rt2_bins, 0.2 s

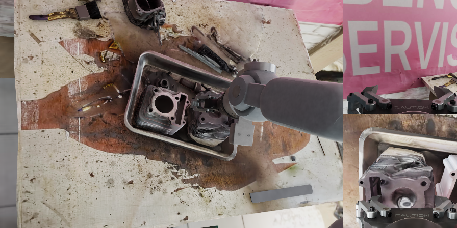R 446 -447 90, 28 -18 -94, 19 97 -13, 91. L 419 311 253, 92 -29 -25, -29 -96 1, 101. Camera 146 -2 847, 33 -38 -86, -13 -92 36

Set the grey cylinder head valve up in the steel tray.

0 128 128 127 128 128 128 127 128 128 128 128 128 128 0
